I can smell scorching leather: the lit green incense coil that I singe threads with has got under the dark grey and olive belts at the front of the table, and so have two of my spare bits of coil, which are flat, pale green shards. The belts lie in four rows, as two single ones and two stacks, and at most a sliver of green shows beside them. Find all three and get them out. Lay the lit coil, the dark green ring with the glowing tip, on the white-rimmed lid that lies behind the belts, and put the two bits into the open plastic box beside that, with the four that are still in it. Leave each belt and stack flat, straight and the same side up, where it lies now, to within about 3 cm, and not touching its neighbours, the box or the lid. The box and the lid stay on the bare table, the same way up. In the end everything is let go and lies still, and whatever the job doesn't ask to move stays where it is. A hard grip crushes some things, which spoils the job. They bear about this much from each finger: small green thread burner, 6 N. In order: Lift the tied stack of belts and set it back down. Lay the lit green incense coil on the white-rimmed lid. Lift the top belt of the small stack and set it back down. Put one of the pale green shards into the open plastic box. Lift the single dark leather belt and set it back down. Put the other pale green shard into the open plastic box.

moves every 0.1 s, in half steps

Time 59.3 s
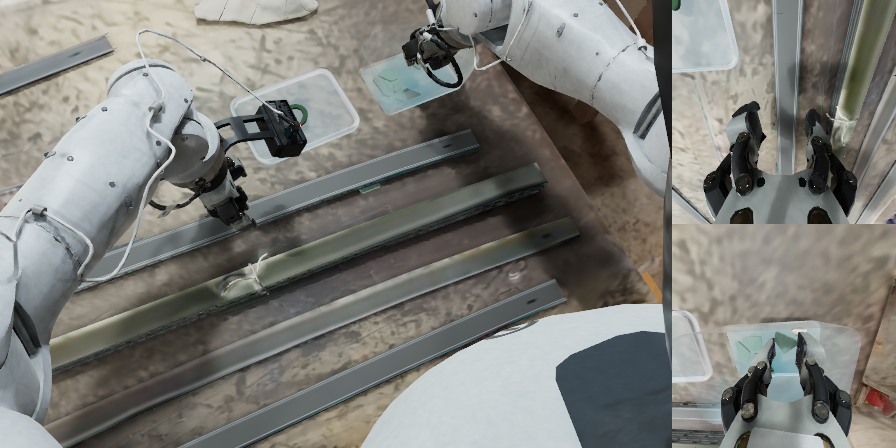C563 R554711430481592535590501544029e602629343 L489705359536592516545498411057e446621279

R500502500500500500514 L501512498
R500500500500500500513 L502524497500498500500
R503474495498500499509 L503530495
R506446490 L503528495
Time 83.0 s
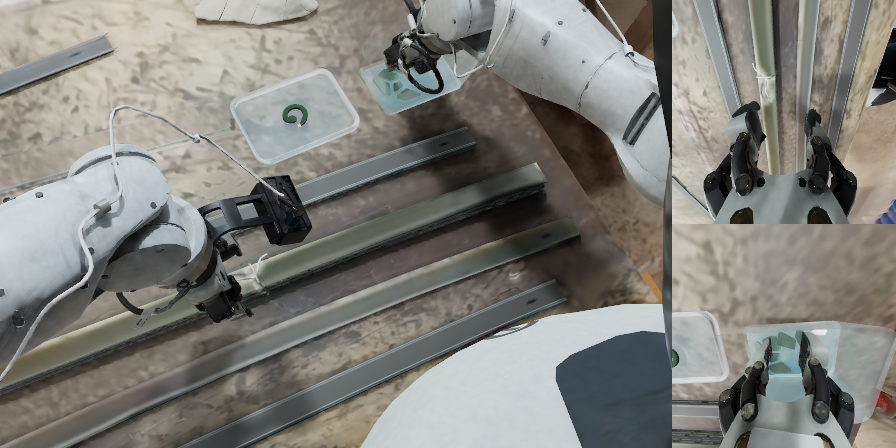C563 R547711427481592536590501544038e601631342 L490687323536592515544498410057e425599257

hold
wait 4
R503468495
R507436488
R513406480
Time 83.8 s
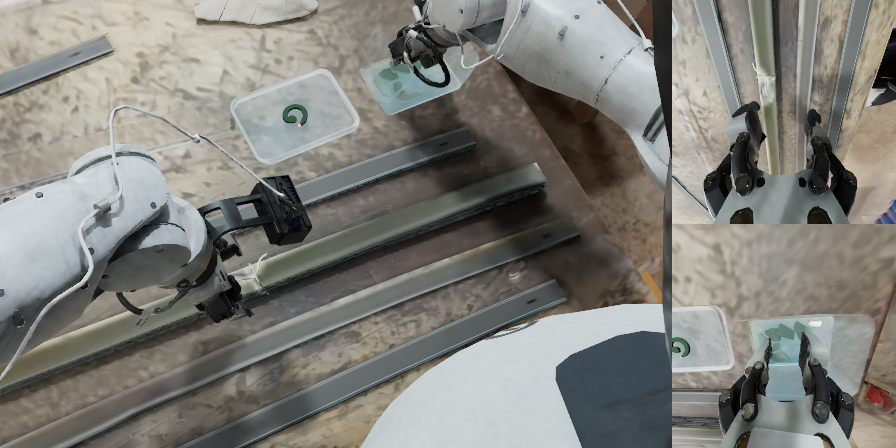C563 R548705426482592535590501544038e605630343 L490687323536592515544498410057e425599257

R517394470
R533394470
R550400473
R559416480
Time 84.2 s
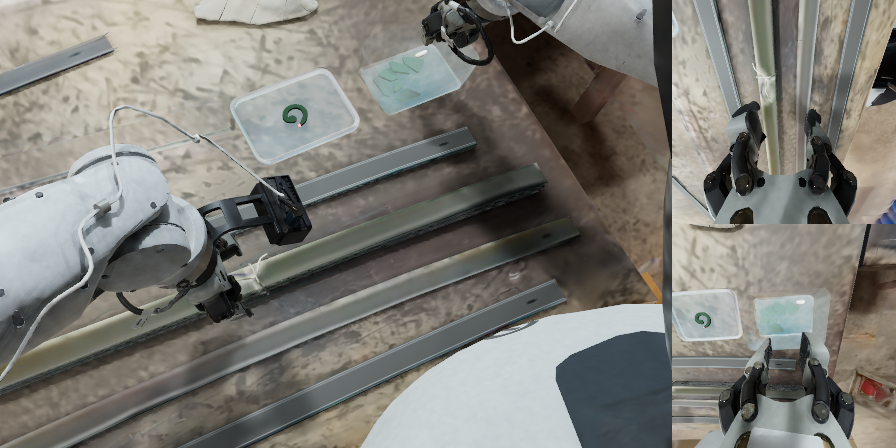C563 R557684419482592535590501544038e623624343 L490687323536592515544498410057e425599257

R553430486
R529462493
R509484500
R498496499
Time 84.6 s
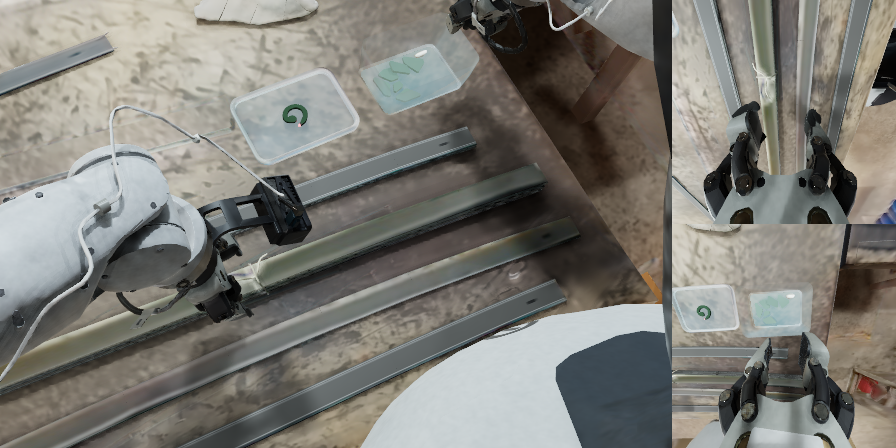C563 R562677418481592536590501544038e629621342 L490687323536592515544498410057e425599256

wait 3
L500504475
L501508448
L504512431
L507510435
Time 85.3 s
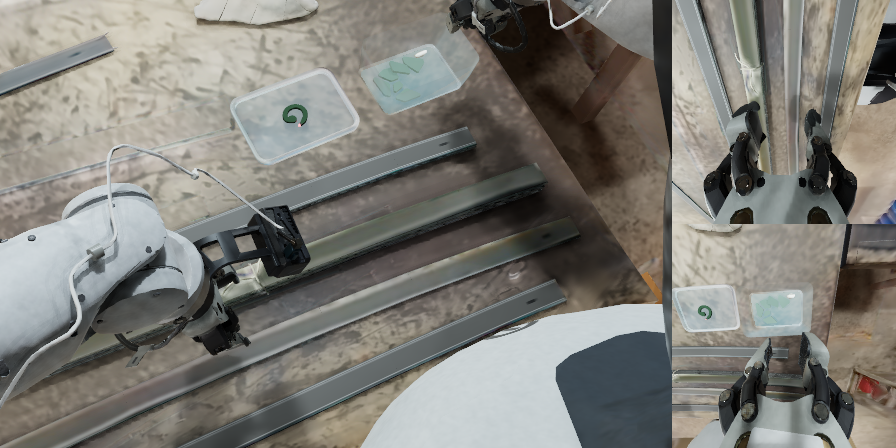C563 R562677418481592536590501544038e629621342 L489688315535592516544499410057e423599250

L505508446
L504508456
L504506472
L504504477
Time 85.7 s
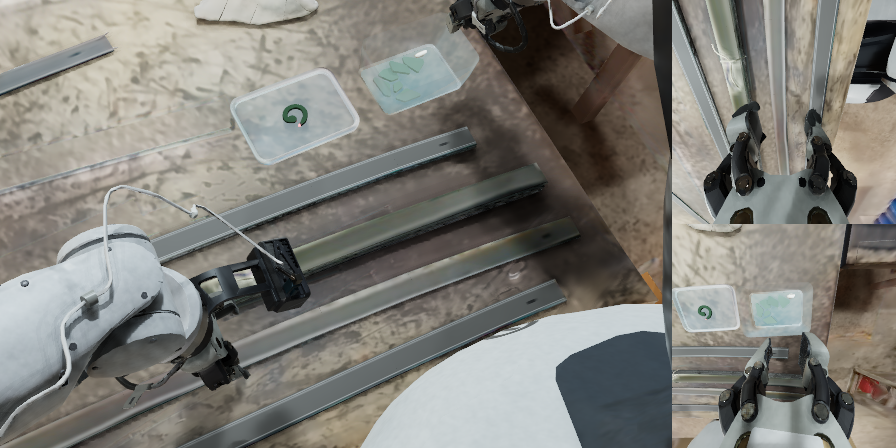C563 R562677418481592536590501544038e629621342 L490690307536592516544498410057e421599244

L503504479
L503504479
L504504481
L503504483e498510483
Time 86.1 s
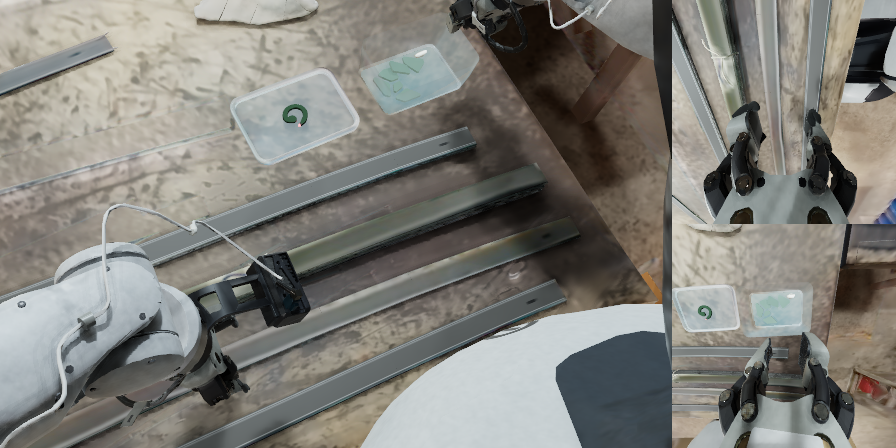C563 R562677418481592536590501544038e629621342 L490690303536592516544498410057e421599241

L502504485
L503502486
L503502486
L501502489
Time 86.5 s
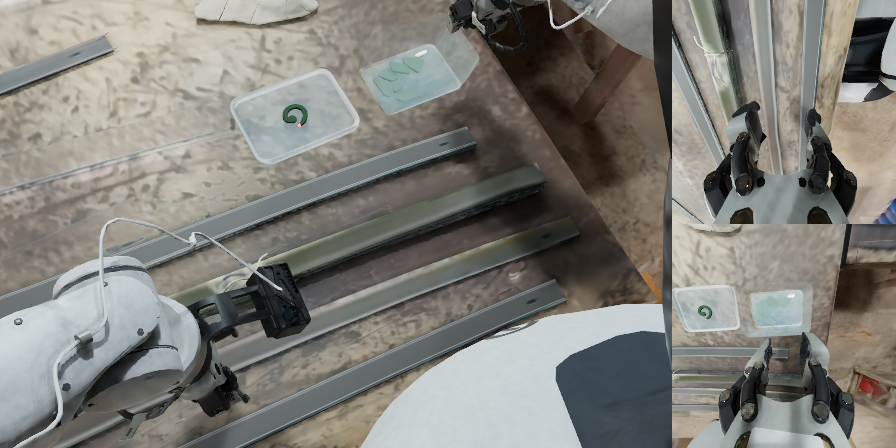C563 R562677418481592536590501544038e629621342 L490690301536592516544498410057e421600239

L501502494
hold
hold
hold
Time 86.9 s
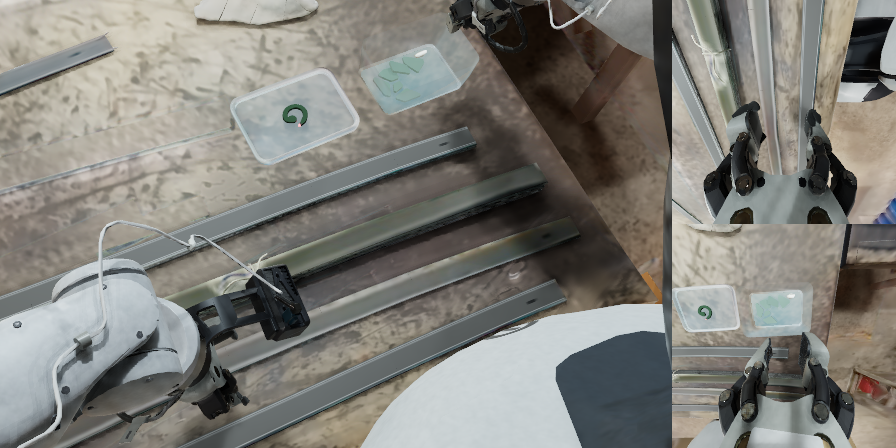C563 R562677418481592536590501544038e629621342 L490691300536592516544498410057e421600238

hold
hold
hold
hold
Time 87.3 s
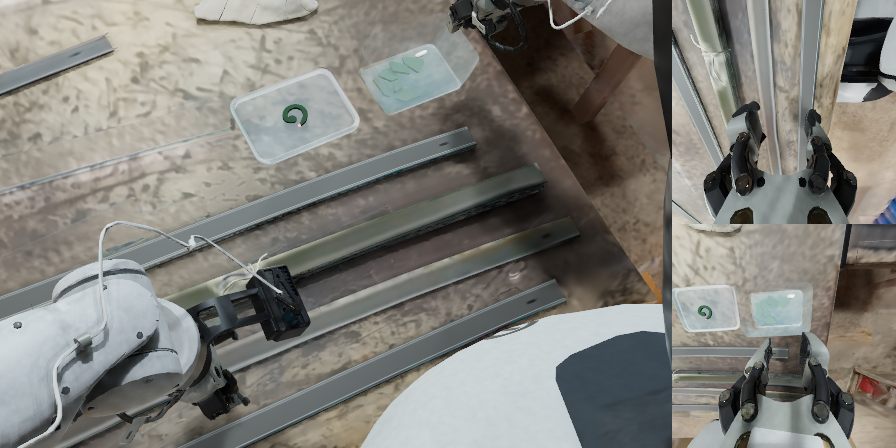C563 R562677418481592536590501544038e629621342 L490691300536592516544498410057e421600238

hold
hold
hold
hold
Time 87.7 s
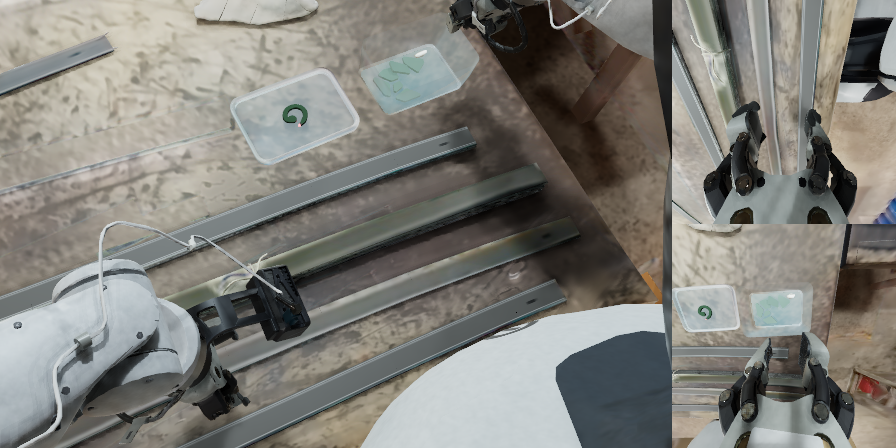C563 R562677418481592536590501544038e629621342 L490691300536592515544498410057e421600238

done
